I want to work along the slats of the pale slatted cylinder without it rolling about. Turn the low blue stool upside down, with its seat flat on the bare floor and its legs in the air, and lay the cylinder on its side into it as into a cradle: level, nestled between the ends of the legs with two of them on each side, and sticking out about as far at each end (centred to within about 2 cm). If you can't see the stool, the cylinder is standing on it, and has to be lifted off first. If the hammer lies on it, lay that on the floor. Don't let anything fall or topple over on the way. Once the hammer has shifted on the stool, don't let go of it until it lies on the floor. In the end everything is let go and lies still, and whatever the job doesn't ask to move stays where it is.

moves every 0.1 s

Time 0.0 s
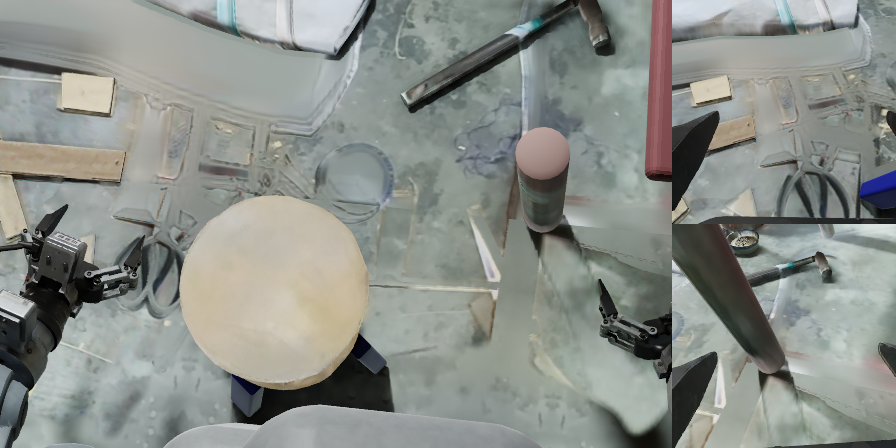C580 R589804292485555582599502517102e606713152 L430804307530559575592502461102e399721169

R495499499501498499490 L501499498501501502500
R491498498501496499490 L503498496503503504500
R479497496502492497466 L507496490506506507500
R470494494503489496471 L509496485508507510500
R465493492504487496460 L511496482509508512500
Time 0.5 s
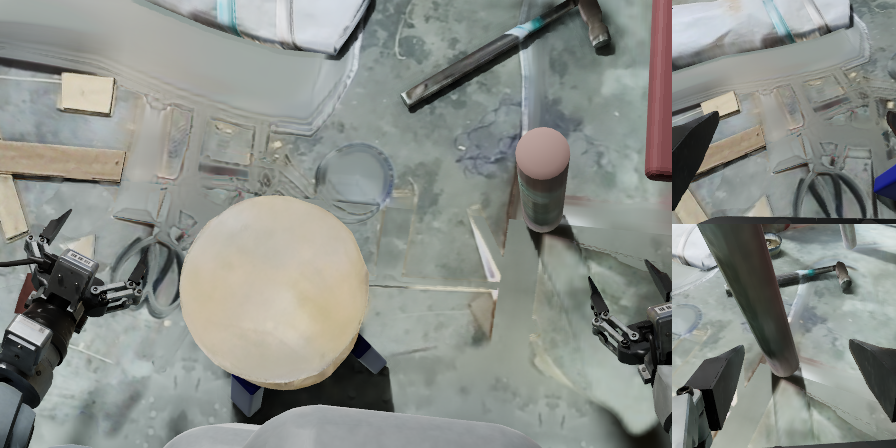C580 R582802291480553582596496526071e607712152 L431802304530555578588515455102e399718167

R464493492504486495466 L512496481510509512500
R464494492504487495460 L512495481510509512500
R463493493504487496463 L511497481509509512500
R464493492503487496466 L510496481509509512500
R464492493504486496480 L509496481509508512500
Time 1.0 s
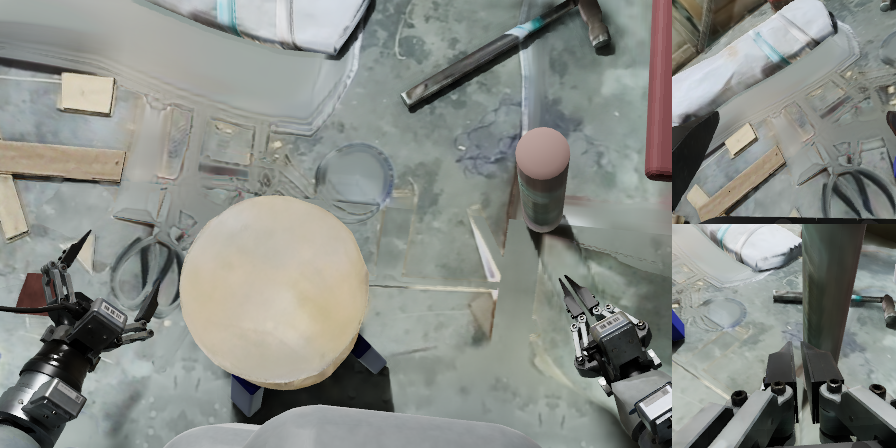C580 R563799287464550578585484550004e612710155 L438798294533545583570547447102e401711161

R463492493504486496494 L510497481509508512500
R464493493504486495500 L511496481510509512500
R463491494505486495500 L510496482510509512500
R464491494504487496500 L509497482509508512500
R464491494504487496500 L509496482510508512500
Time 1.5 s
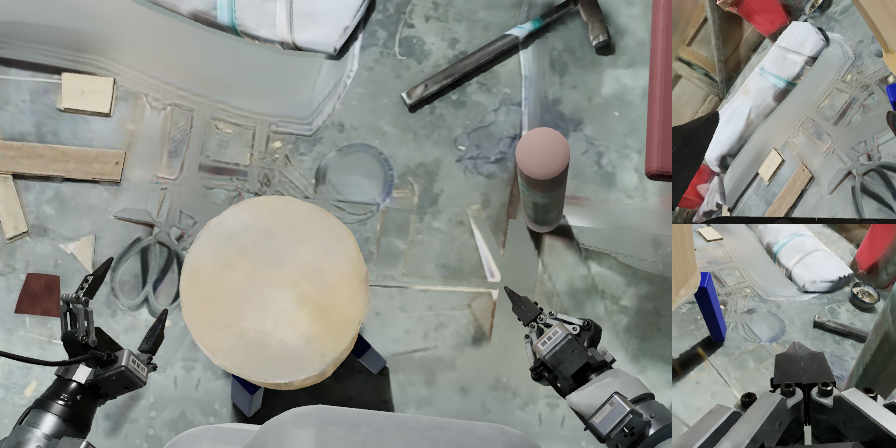C580 R547796284451549572570473566000e616710159 L443795286538537585550569448102e405708157

R464492494504486495500 L509495481510509512500
R464492493504486495500 L509496481509509512500
R464491494505486496500 L509496482509508512500e496490499
R465491494504487496500 L508495484509508512500e493490501
R470493495503489496500 L509497484508508510500
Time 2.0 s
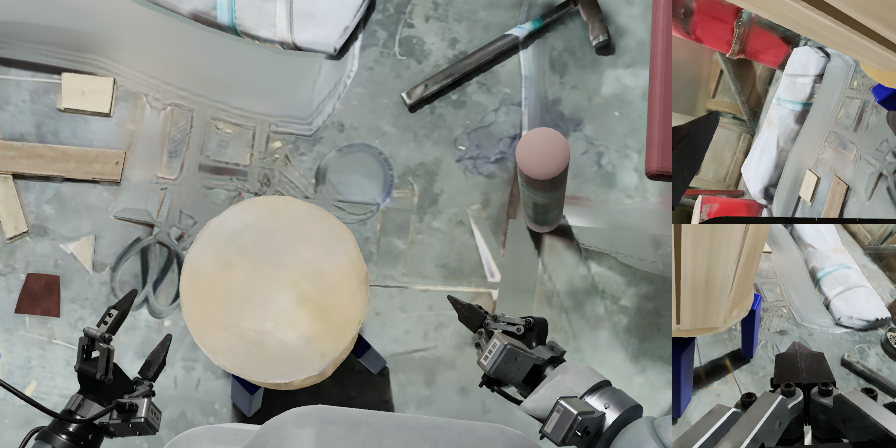C580 R528792281439550562548461579000e619714165 L448792276546529584522588458102e405704155

R477493497503492498500 L506498489506505507500
R482495497502493498500 L504499491504504506500
R484496497502493498500 L504498492504504505500e495495501
R485495498502494498500 L503498493504503505500e495495502
R488497498502496498500 L503499493503503504500
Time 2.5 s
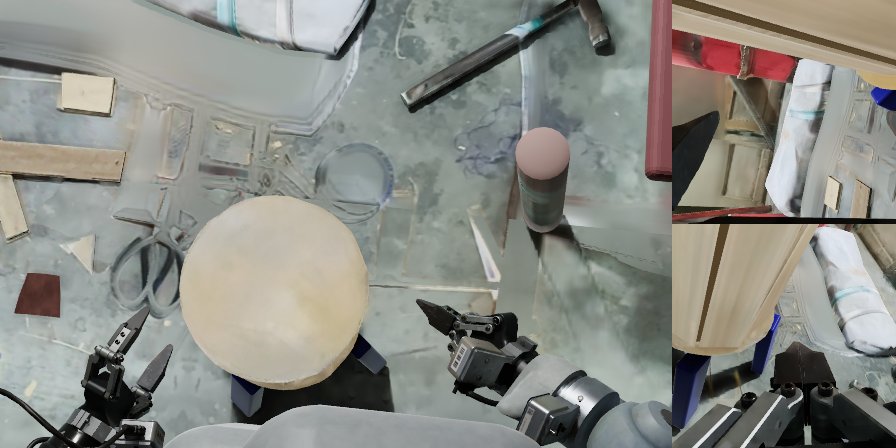C580 R519791280434551556537457582000e620718169 L450791272549526583509593465102e404702155

R490497498501497499500 L503499494502502503500
R492498499501497500500 L502500496502502502500
R493497500501497499500 L502499496502502502500
R492498499501497499500 L502500496502502503500
R491497499 L502499496502502503500
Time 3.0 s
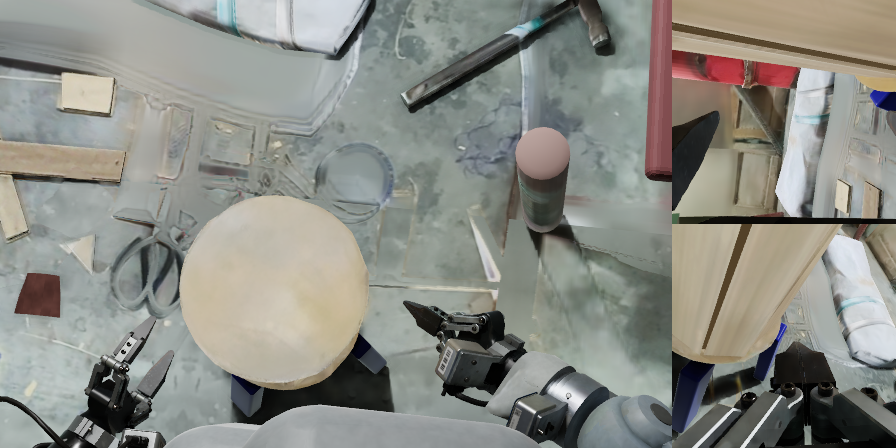C580 R516790279433551554532455583000e620719170 L451791270551525582504595469102e404702155

R494498499501498500500 L502499497
R497498499
hold
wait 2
R495501501 L504500503
R490503502 L507501507
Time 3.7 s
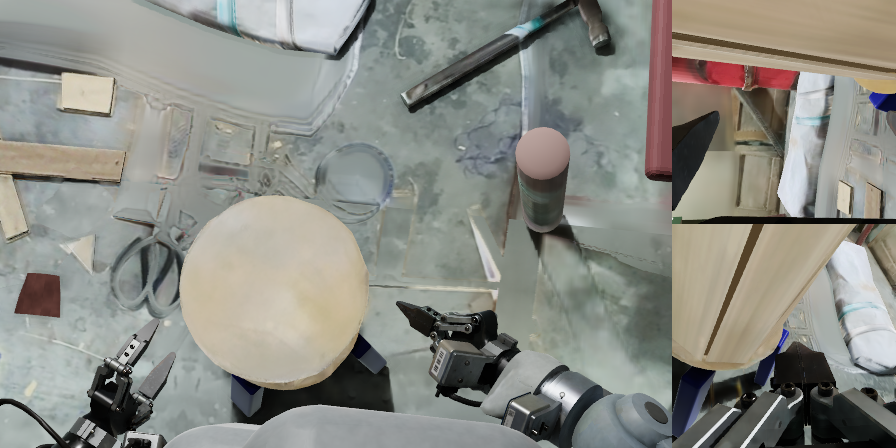C580 R513789279432551553530454583000e619721171 L453791270551525582503595469102e404702155

R484506505 L513502512
R482508505 L516502514
R484506505 L515500512
R487504502 L512499509
R489502499 L510499506
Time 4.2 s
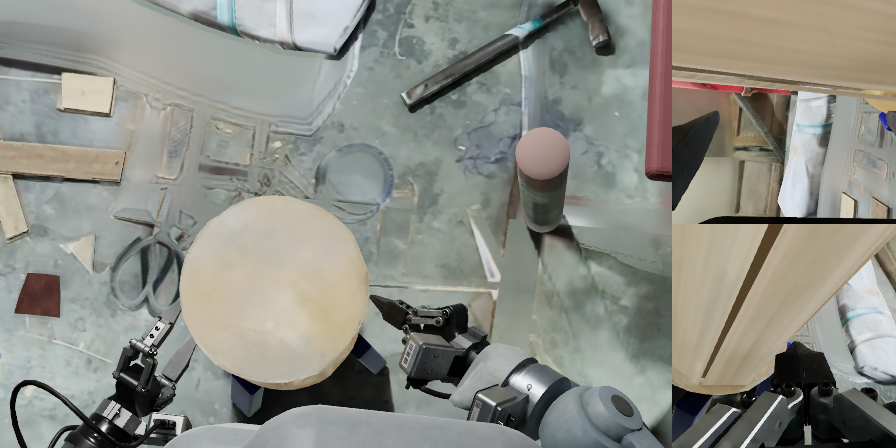C580 R506792281432551553530454583000e613729172 L459791275551525582503595469102e406706156

R491501498 L509499504
R492500497 L507499503
R493500497 L506499502
R492498495 L508498501
R492498495 L509498500
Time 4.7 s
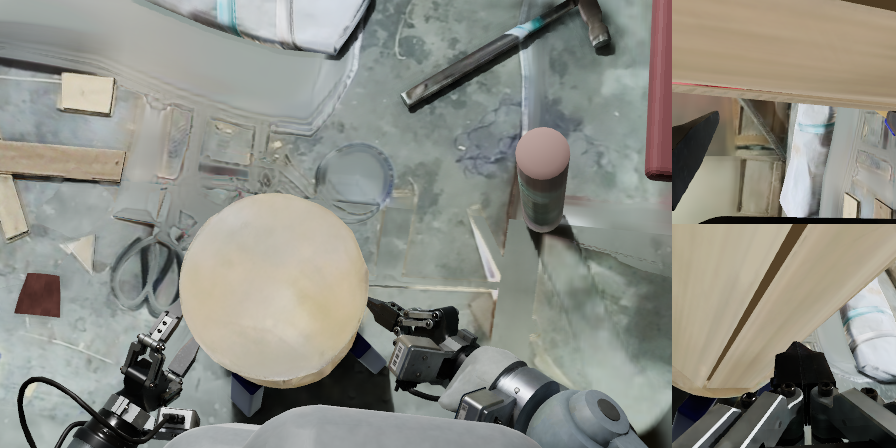C580 R505793281433552554530453583000e612731172 L460791276550525583502595470102e407707155

R491497494 L510498499
R489496492 L511499498
R489496492 L512499498
R490496492 L511500497
R490496492498499502500 L511500497
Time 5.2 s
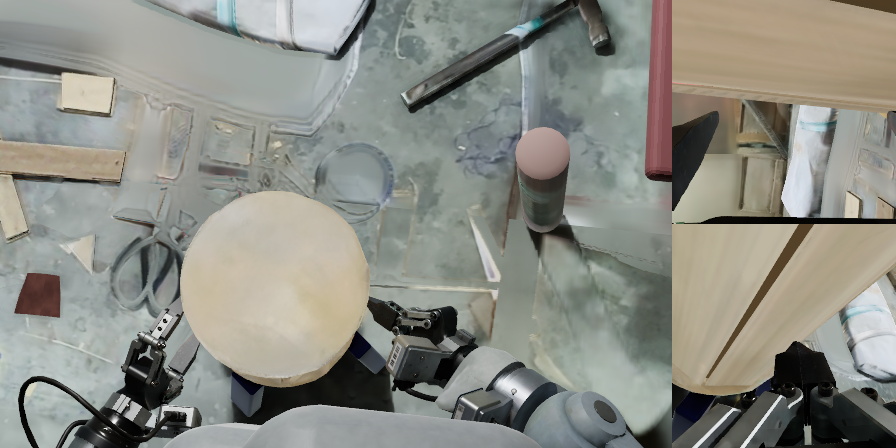C580 R504793281434552555531452582000e611731171 L460791277549525584502595470102e407708155

R490496492498499502500 L511500497
R490496492499498503500 L511500496
R490496492499498503500 L511500496
R490496492499498503500 L511500496
R490496492499498503500 L512500496
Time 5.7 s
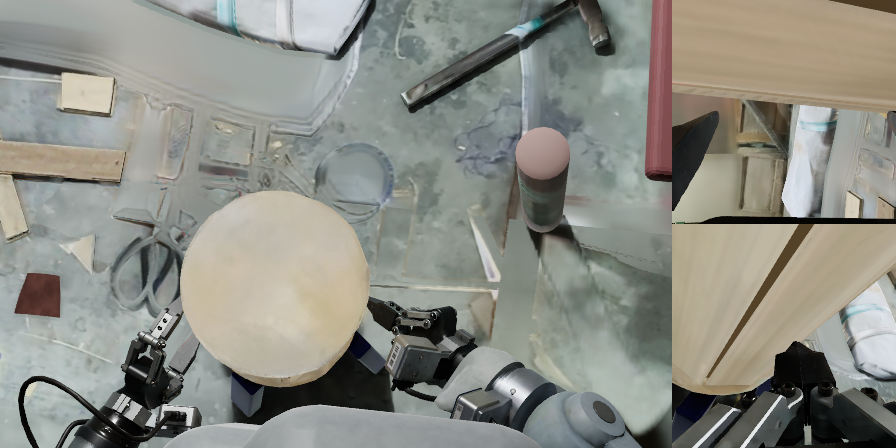C580 R504793281435552555531452582000e611731171 L460791277549525584502596470102e407708155

R490496492499498503500 L512500496
R490496492499498503500 L511500496
R490496492499498503500 L512500496
R490496492499498502500 L512500496
R490496492499498502500 L512500496
R489494492498498503500 L512499496
R488492492498498503500 L513497496
R487486491499498503500 L512491495
R486480490499498503500 L511486494
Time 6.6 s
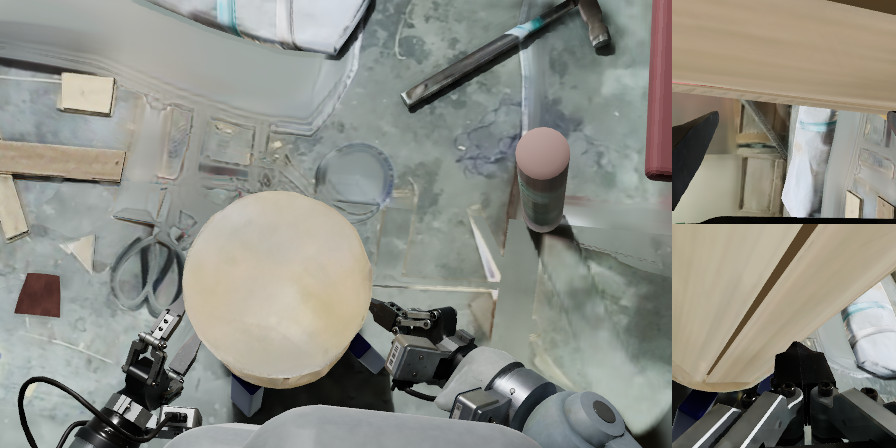C580 R505793281435553554531453583000e611731171 L461790277549526583502595470102e407706155

R481471494500498504500 L506479498
R477466499501498504500 L503473503
R472465508502497504500 L498472512501502498500
R468466515502497504500 L494472518
R468469522502497505500 L494475524501502498500
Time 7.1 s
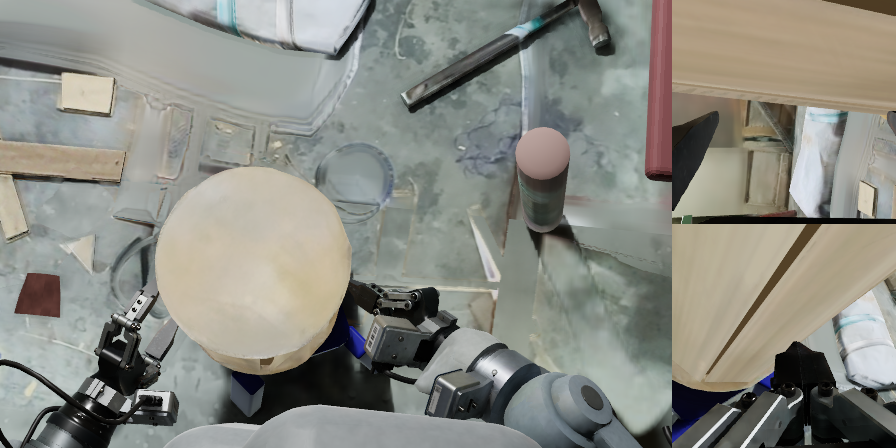C580 R498783286435553554530452583000e607738176 L454780282547526584502595469102e404701155

R468473524502497505500 L494478527
R473478520501497504500 L499483522501503498500
R474480520501497504500 L499484523501503499500
R473481523501497504500 L498485526
R474482521501497503500 L500486524501503499500
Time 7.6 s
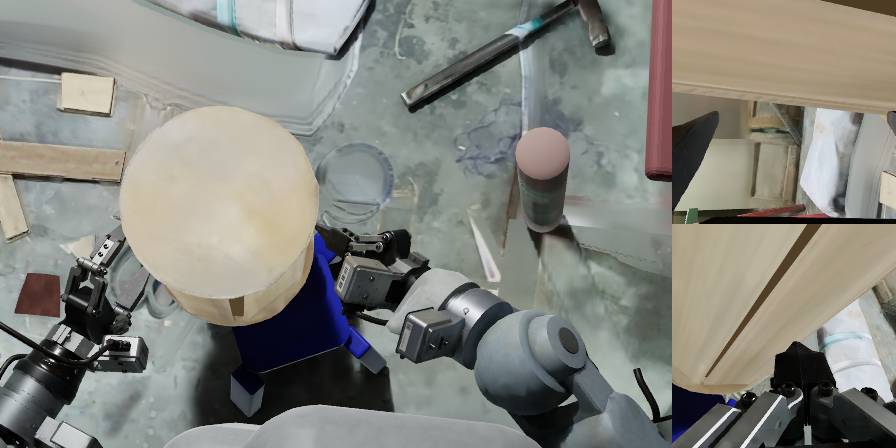C580 R490777301434552554530452582000e598751190 L447774296546526585503595469102e398704160

R475484521501497503500 L500488525501502498500
R473486524501496503500 L499490527501502498500
R474488520501496503500e475517524 L500491525501503499500
R474491520501497503500e473515522 L499494525501503499500e484513521
R472493522501497504500 L498497527501503499500
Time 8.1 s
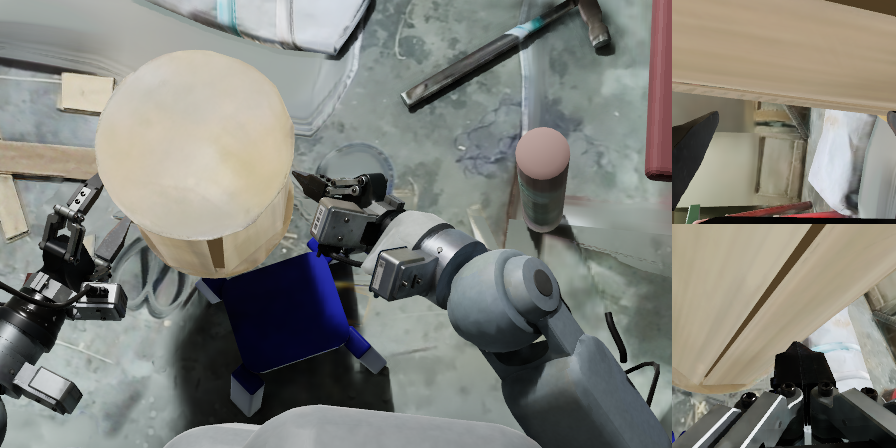C580 R484775316434551555530450582000e589759204 L441772310546526585503595469102e393711168

R474494519501496504500 L500497524501503499500
R474499517500496503500 L500503524
R472503520500496503500 L498507526
R474502516501496503500 L500507522
R475507515501496503500 L501511520500502498500
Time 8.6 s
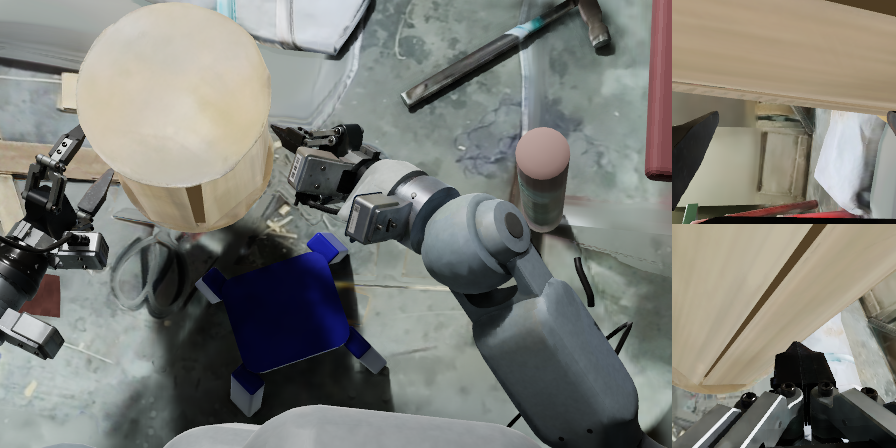C580 R479778328433550555529450581000e582762215 L435775322545525585503595470102e388718179

R474512517500496503500 L501517521
R475511513500497503500 L502515518
R476514510500497503500e495499520 L503518517
R475518510500496503500e498498522 L503523517
R478518507500496502500 L505522513
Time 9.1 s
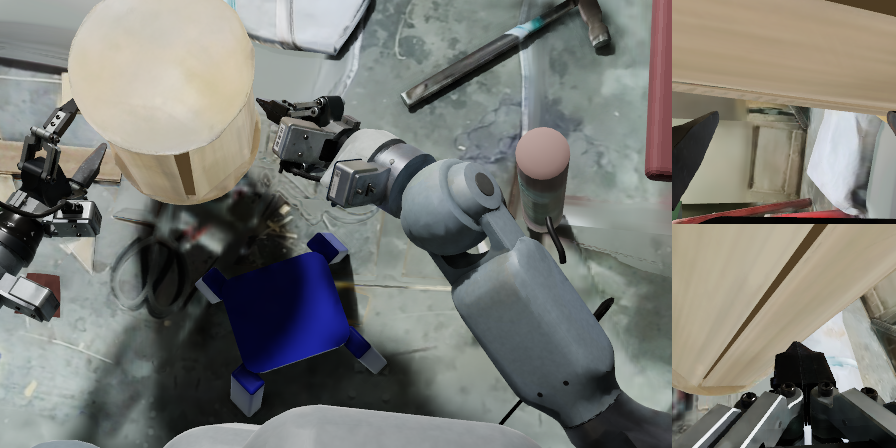C580 R474789340432549555529449581000e579762226 L430786334545525586504595470102e388728190

R478519506500496502500 L505523511
R477522506501496503500 L504527512500502499500
R479520504500497503500e497498516 L506525510
R481522501500497502500e499497516 L508527507
R481524502501496502500 L508530508501502498500
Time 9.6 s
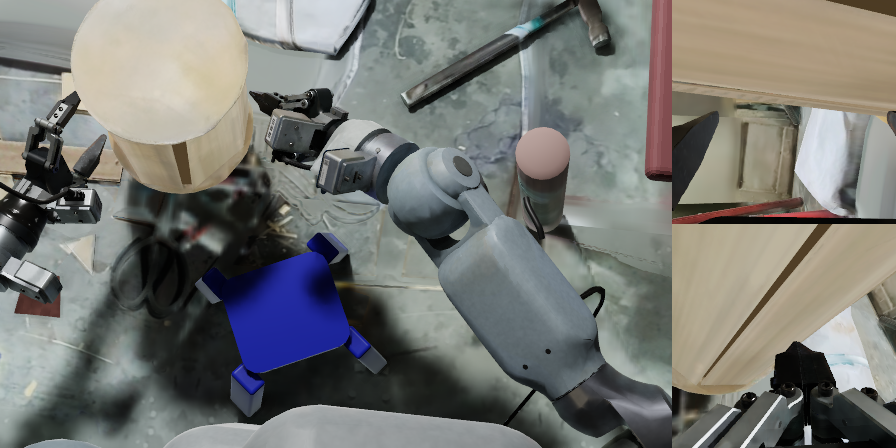C580 R471801346431548555528448581000e577762231 L427798339544526586503595470102e390735198

R481521500500497502500 L509527506
R481518498499498502500 L508525505e501509518
R481515498500497503500e497497514 L508522505e499507519
R482516497501497503500e500496515 L509521503
R484510496501496502500 L511515501499502498500
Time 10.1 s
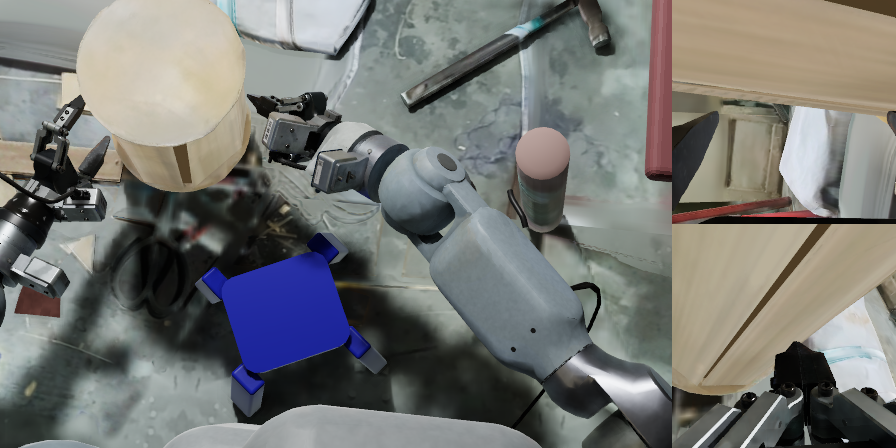C580 R469816349431548554528448581000e575761237 L425812342544526586503595470102e392741206

R485506495500497502500 L511512501499502498500
R485503496500498502500 L511509502500502498500
R484501496500498503500 L510508502
R485500496501497503500e501496511 L511506501501502498500e498501510
R485499496501497502500e503495512 L511505501501502498500e496500510
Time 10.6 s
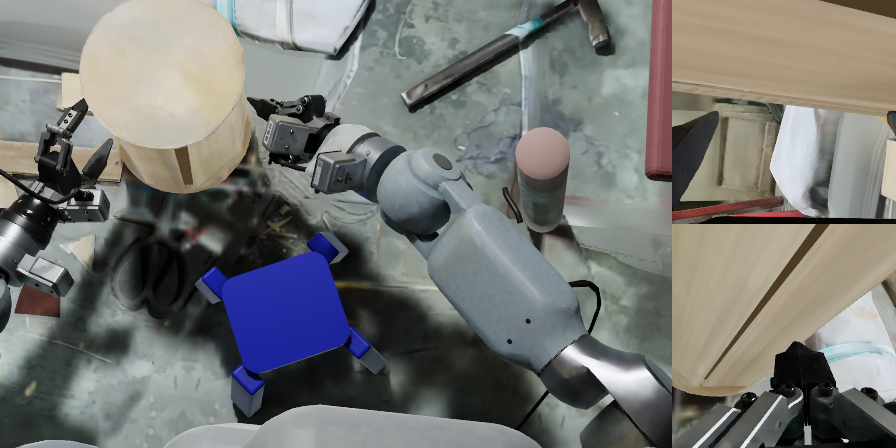C580 R468820350431548554528449581000e575760239 L425817343543526586504595470102e393743209

R486498495501497501500 L511504500500503499500
R486497495500498503500 L510503500
R485497496500498503500 L509503501
R486496496501498503500e500497509 L509503501
R486493496501498503500e501497508 L510500501
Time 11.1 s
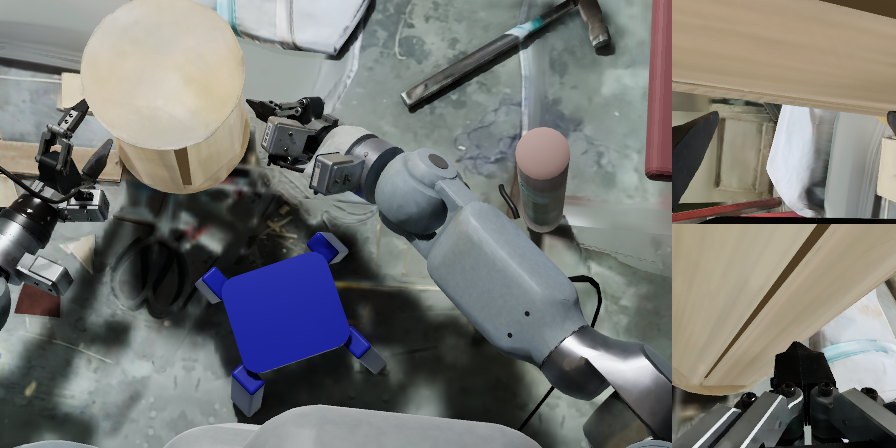C580 R468824350431548554527448581000e576759242 L424820344544526586503595470102e393743212

R488493495501497502500 L512499499
R488492496500498502500 L512499499
R488492495 L512498499
R488492495 L512498499
R487491495501498502500 L511498499
R487491495501498502500 L511498499
R487491495501498502500 L511498499
R488491496500498502500 L511498500
R488491496500498503500 L511498500
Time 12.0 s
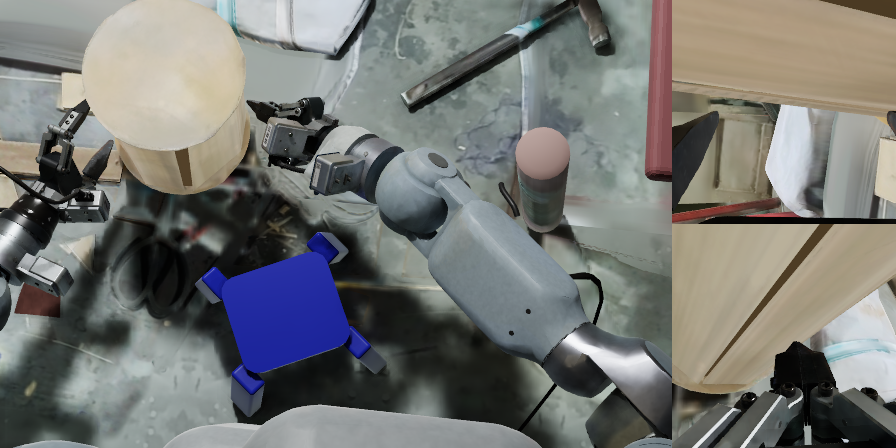C580 R468824350431548553527448581000e576759243 L424821344544526586503595469102e393743212

R487490496501498503500 L511497500
R488491496501498502500 L512497499
R488491496 L512497499
R488491495501498502500 L511497499
R487491495501498503500 L511497500
R487491495500498503500 L511497500
R487493494500498502500 L512501499501502497500
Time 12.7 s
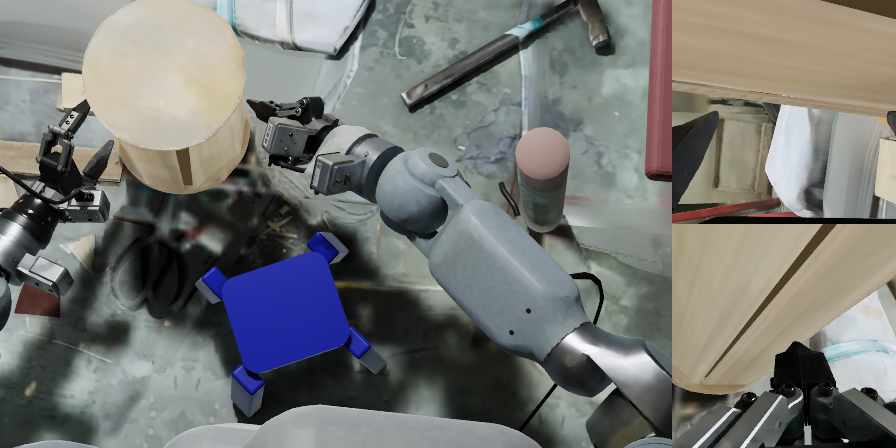C580 R468824350430548554527448581000e576759243 L425821344544526586503595469102e393743212

R487496493 L513504498501502497500
R488502491500498500500 L512511496500501496500
R487505490500498499500 L512515495500502495500
R486502490e500498506 L511511497500502496500e501503510
R486502492e500497507 L510509500e499501510
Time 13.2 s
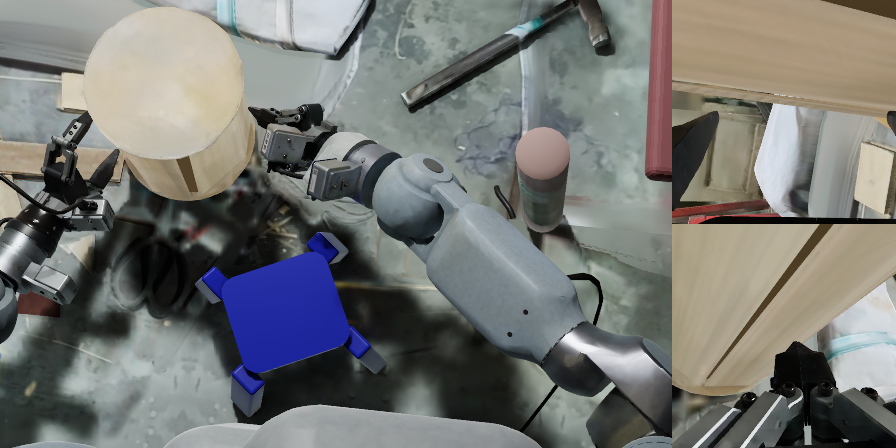C580 R468828349432550554526448581000e576759244 L425826342545524586507595469102e395746215

R487503493 L511508500
R487503494 L511508500
R486499494 L510505500
R487498494 L510503500
R487498494 L510504500
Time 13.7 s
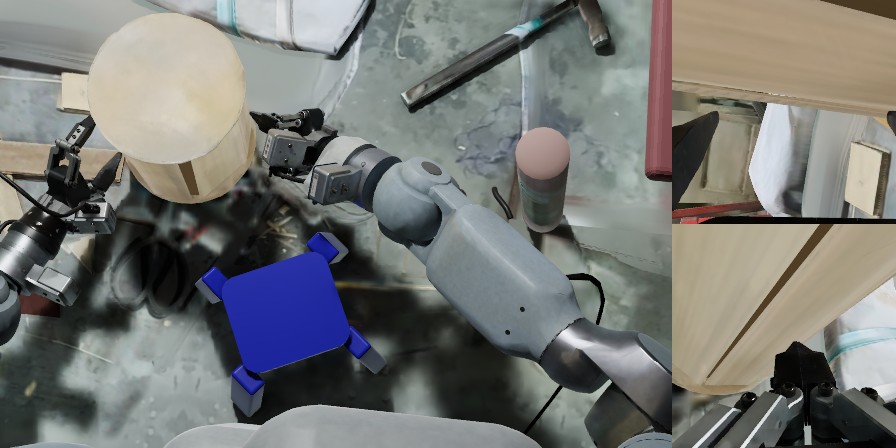C580 R468832348432551553525448582000e576758245 L425831342545524586507595470102e396747218

R487500494e499498507 L510505499e499500508
R487498495e500497508 L510503500e497498507
R488498494 L511502499
R489499493 L511504499
R489498493 L511503498
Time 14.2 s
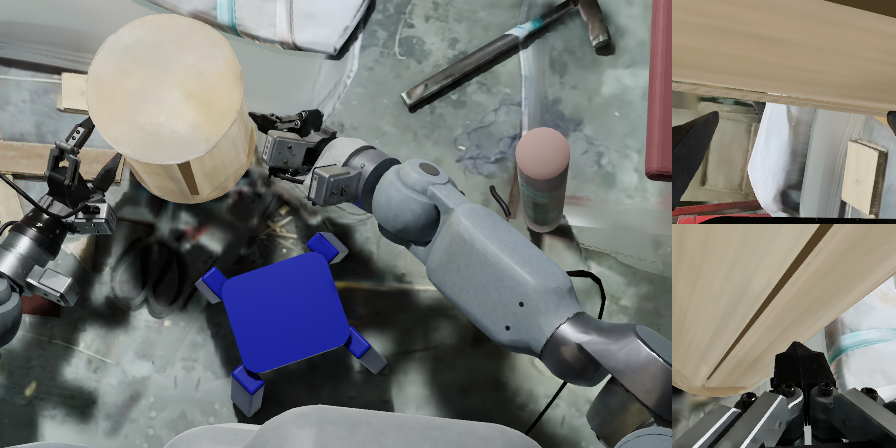C580 R468833349432550553525447581000e576757247 L424832342545523586508595470102e396747221

R490498493 L511502498
R490497493 L512502497
R490497493 L512502497
R490497493 L512502497
R490497493 L512502497
R490497493 L512502497
R490497493 L512502497
R490497493 L512502497
R490497493 L512502497
R490497493 L512502497
R490497493 L512502497
R490497493 L512502497
R492497495 L510502497
R493497496 L508502497
R498497499 L504503496
R502496501 L500503495
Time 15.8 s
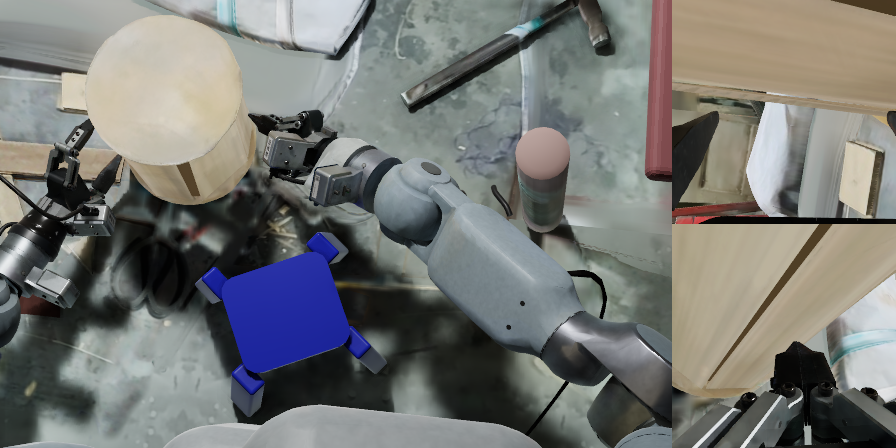C580 R468833348431549553525448582000e576757247 L424832342546523586508595470102e396747221

R510493501 L494501490
R518491500 L486499487e488490498
R521491498e523494498 L483499484e486487497
R517491495e521494497 L486500484
R512492494 L490500486
